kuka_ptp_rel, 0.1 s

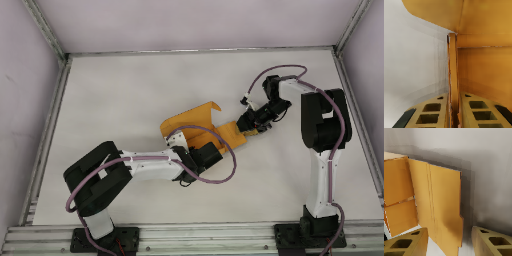R joints 8 128 87 -61 -45 -18, 344 -136 25, -25 68 -69, 25 -65 -72, 38. L joints -58 102 54 -30 -37 -79, 255 75 34, 60 16 -78, 37 -92 9, 7. Camera -141 21 943, 49 2 -87, -1 -100 -3

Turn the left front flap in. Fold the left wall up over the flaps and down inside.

R: PTP_REL {A1 0.40, A2 -0.58, A3 -0.19, A4 0.02, A5 0.27, A6 0.93}
R: GRIP(38.5)
L: GRIP(4.0)
